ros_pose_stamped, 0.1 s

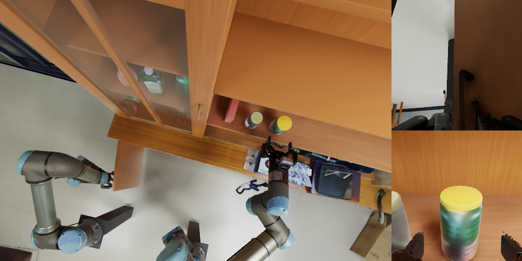R 676 -550 869, 90 -4 -43, -4 -100 0, 87. L 267 287 193, -35 -77 -54, 91 -41 0, 24. Camera 444 -223 1919, 18 4 -98, 22 -98 0
right_pose: {position: {x: 0.6756, y: -0.5503, z: 0.8693}, orientation: {x: 0.844, y: -0.016, z: 0.536, w: 0.012}}
right_gripper: {position: 0.0871}
left_pose: {position: {x: 0.2667, y: 0.2867, z: 0.1935}, orientation: {x: 0.736, y: 0.476, z: -0.404, w: 0.261}}
left_gripper: {position: 0.0244}

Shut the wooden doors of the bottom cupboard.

right_pose: {position: {x: 0.6755, y: -0.5502, z: 0.8692}, orientation: {x: 0.844, y: -0.015, z: 0.536, w: 0.013}}
right_gripper: {position: 0.0875}
left_pose: {position: {x: 0.2717, y: 0.2428, z: 0.1934}, orientation: {x: 0.707, y: 0.517, z: -0.389, w: 0.284}}
left_gripper: {position: 0.0241}
